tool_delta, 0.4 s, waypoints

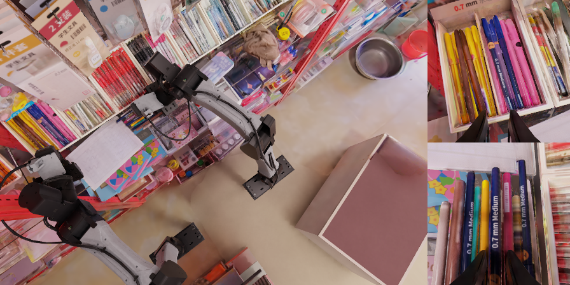R -213 776 286, -67 72 -18, -57 -35 74, 17. L -451 705 120, -50 36 79, 87 21 45, 18. Camera 802, 0 98 22, 100 0 0

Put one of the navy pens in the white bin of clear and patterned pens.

R497499504500500500501 L500500500500500500499
